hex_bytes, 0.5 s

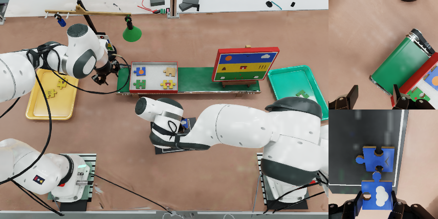R 70 984 257, 51 86 2, -9 3 100, 51. L -291 867 460, 3 100 1, 75 -3 66, 62. Camera 1042, -3 95 32, 100 3 0

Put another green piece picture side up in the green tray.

8018027FA80380C7F1E15634A3A7DB7FC7FF6304FE
